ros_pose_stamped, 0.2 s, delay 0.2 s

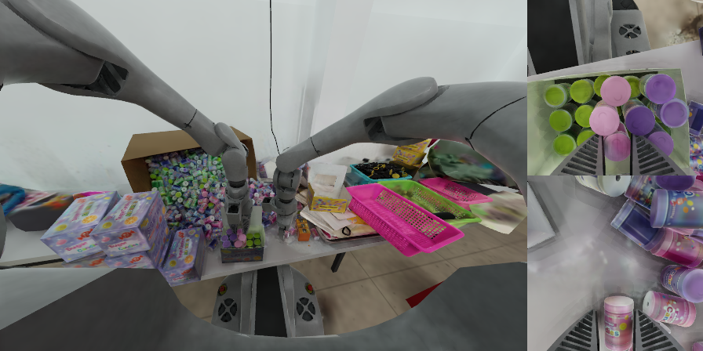R 220 -78 19, 13 -6 -99, 91 -39 14, 38. L 168 113 96, 0 3 -100, 3 100 3, 28. Base. Camera -241 24 603, 86 -1 -50, -1 -100 0
right_pose: {position: {x: 0.2199, y: -0.0779, z: 0.0189}, orientation: {x: 0.834, y: 0.547, z: 0.037, w: 0.060}}
right_gripper: {position: 0.0376}
left_pose: {position: {x: 0.1681, y: 0.1132, z: 0.0963}, orientation: {x: 0.014, y: 1.000, z: 0.017, w: 0.001}}
left_gripper: {position: 0.0278}
base: {forward: 0.0000, left: 0.0000, turn_left: 0.000}

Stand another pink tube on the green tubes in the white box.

right_pose: {position: {x: 0.2190, y: -0.0770, z: 0.0207}, orientation: {x: 0.836, y: 0.544, z: 0.034, w: 0.057}}
right_gripper: {position: 0.0242}
left_pose: {position: {x: 0.1687, y: 0.1132, z: 0.0969}, orientation: {x: 0.014, y: 1.000, z: 0.017, w: 0.002}}
left_gripper: {position: 0.0428}
